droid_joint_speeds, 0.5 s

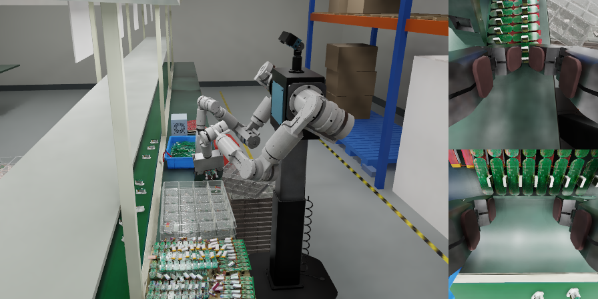R joints 126 -94 63 96 12 -125 33, 458 -345 17, 10 0 -100, 4 100 1, 101. L joints -119 -111 154 -72 -39 69 20, 374 -254 35, -12 -63 -77, -99 3 13, 16. Camera 518 1776 955, -10 -93 -34, -99 10 0

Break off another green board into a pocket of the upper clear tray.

[0.00, 0.00, 0.00, 0.00, 0.00, 0.00, 0.00, 0.00, 0.00, -0.01, 0.01, -0.01, 0.01, 0.00, -0.02, 0.85]
